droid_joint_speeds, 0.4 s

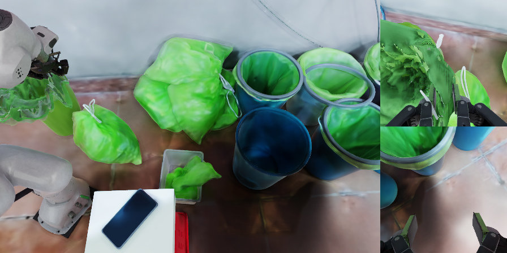R joints -3 -62 -8 -160 -4 125 -5, 346 -532 381, 46 0 -89, -2 -100 0, 88. L joints 10 -57 7 -158 16 117 -31, 310 614 351, 24 22 -95, 67 -74 -1, 29. Camera -33 -78 1065, 44 21 -87, 42 -91 0

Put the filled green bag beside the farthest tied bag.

[0.00, 0.00, 0.00, 0.00, 0.00, 0.00, 0.00, 0.00, 0.00, 0.00, 0.01, 0.00, -0.01, 0.00, 0.00, 0.92]
